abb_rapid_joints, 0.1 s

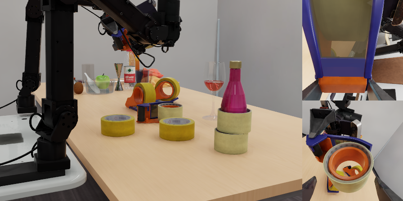R joints 16 90 59 32 -66 -30, 352 -42 295, 14 99 0, 87 -13 48, 87. L joints -14 95 92 -71 63 11, 291 74 277, -10 -90 -43, -49 -33 81, 60. Camera -103 -1048 288, 41 89 -18, 91 -42 0
T_ROB_R: MoveAbsJ [16.1,89.5,59.3,31.7,-65.7,-30.1], vmax, fine, tool0;
T_ROB_R: g_MoveTo 86.9;
T_ROB_L: MoveAbsJ [-14.3,94.5,91.8,-70.6,63.4,10.7], vmax, fine, tool0;
T_ROB_L: g_MoveTo 60.0;

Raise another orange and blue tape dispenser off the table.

T_ROB_R: MoveAbsJ [18.6,91.3,61.2,32.2,-63.0,-30.1], vmax, fine, tool0;
T_ROB_R: g_MoveTo 87.6;
T_ROB_L: g_MoveTo 18.9;
